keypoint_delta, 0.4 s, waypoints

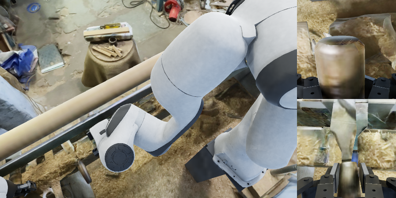R -161 781 201, -28 89 36, 81 2 58, 26. L -438 770 12, 0 100 0, -90 0 -44, 0. Camera 865, 0 90 44, 100 1 0

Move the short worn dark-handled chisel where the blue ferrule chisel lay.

R445511466527501519486499488 L500500500504499501496499497
